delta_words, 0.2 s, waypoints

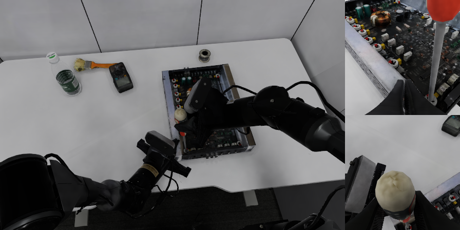R 26 492 256, -71 67 22, 36 8 93, 28. L 7 638 257, 47 45 76, 85 0 -53, 0. Camera 700, 0 87 49, 100 0 0

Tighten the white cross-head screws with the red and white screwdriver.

R right 1 down 21 tipnear 4 cw 18 tipright 6 close 28 L left 10 down 26 near 11 tipnear 4 cw 1 tipleft 3
